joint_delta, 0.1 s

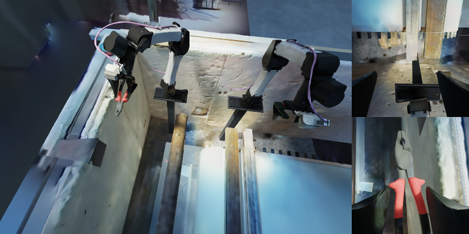R joints -40 71 91 -57 -26 -28, 279 -406 964, 83 -13 -54, -6 -99 13, 52. L joints 11 86 111 -88 4 9, 272 294 928, 46 1 -89, 1 -100 -1, 87. Camera 664 -124 1549, -48 -6 -88, -14 99 1

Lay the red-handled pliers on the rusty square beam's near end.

R614465452537640601458
